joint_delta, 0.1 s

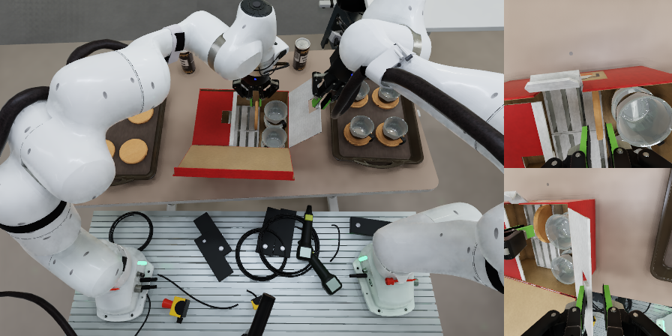R joints 16 -28 1 -136 23 112 13, 382 -211 221, -8 35 -93, -8 -93 -35, 25. L joints -34 15 -13 -100 4 116 -42, 449 -35 149, 0 0 -100, -8 -100 0, 22. Camera -151 -9 959, 42 0 -91, -4 -100 -1

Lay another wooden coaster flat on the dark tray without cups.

R500500500500500500500499 L500500500500500500500499
